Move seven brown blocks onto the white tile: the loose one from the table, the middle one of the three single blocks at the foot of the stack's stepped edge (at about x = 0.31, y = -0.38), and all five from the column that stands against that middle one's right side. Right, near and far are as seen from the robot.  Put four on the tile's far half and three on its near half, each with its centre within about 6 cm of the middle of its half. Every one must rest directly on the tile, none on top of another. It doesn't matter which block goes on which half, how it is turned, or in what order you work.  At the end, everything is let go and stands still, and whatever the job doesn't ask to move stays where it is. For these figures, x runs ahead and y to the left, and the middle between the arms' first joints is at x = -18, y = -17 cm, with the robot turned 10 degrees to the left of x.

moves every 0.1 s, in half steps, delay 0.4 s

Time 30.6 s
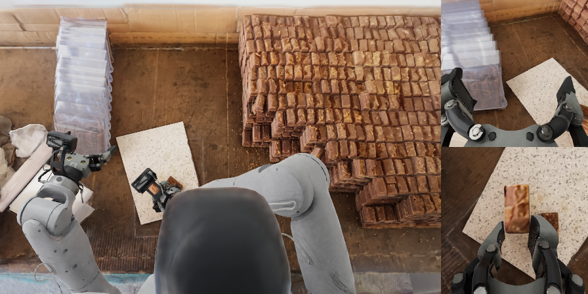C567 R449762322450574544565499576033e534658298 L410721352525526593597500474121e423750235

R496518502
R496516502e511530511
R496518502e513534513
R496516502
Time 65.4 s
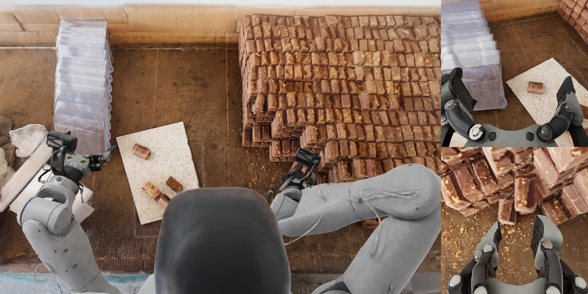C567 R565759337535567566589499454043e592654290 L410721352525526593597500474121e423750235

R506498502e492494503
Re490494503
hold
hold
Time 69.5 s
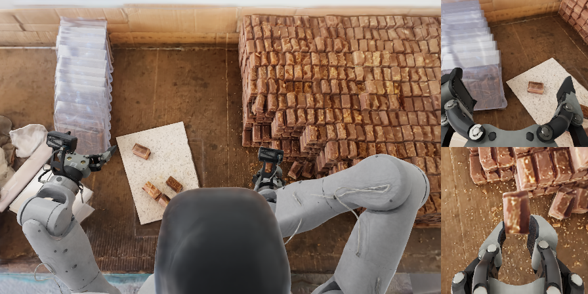C567 R534756339511567574599499486031e577653296 L410721352525526593597500474121e423750235

R422498508500474500490
R425500512500474500490e454490504
R423500516500472500490e454488502
R429498518502474500490
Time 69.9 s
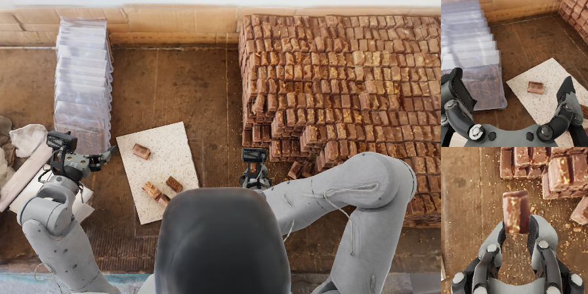C567 R522756340500567575600499500031e571652298 L410721352525526593597500474121e423750235

R434498521502476500490
R430498524500474500490
R434498523500476500490
R436498527502474500490
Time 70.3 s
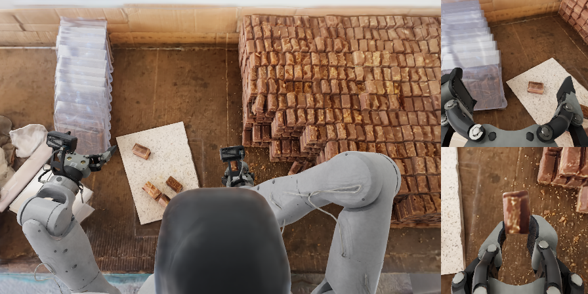C567 R507756342487567573598499519031e563651298 L410721352525526593597500474121e423750235

R432500530502472500490
R442500531502476500490
R442500533502476500490
R439504535500474500490
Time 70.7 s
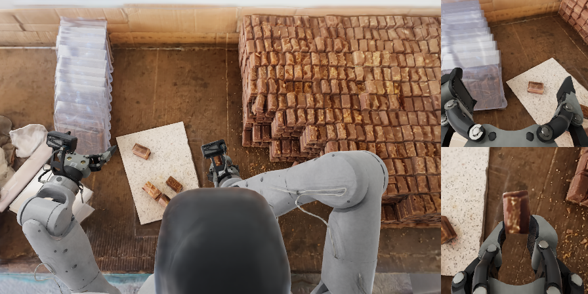C567 R493757346473567569593499537031e557651298 L410721352525526593597500474121e423750235

R444504533500476498490
R444504533502478498490
R438504533502474500490e479526510
R442504531500476500490e485530511
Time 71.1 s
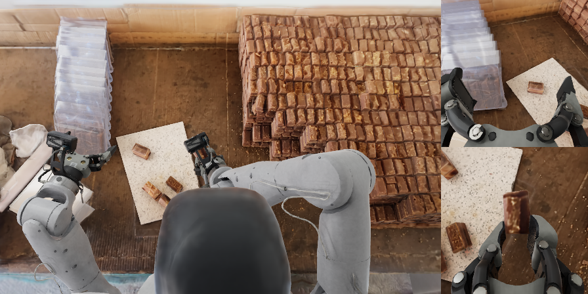C567 R480757352460567563584500554031e551651299 L410721352525526593597500474121e423750235

R444504533500478500490
R434502533500474500490
R442504531500476500490
R444506533502476500490
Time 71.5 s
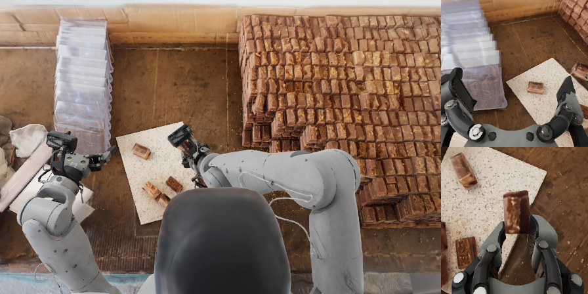C567 R469757358450567555574499568031e546655300 L410721352525526593597500474121e423750235

R438508533500474500490e481558514
R442506533500476500490e483564513
R446518530500482502490
R452530524500484500490
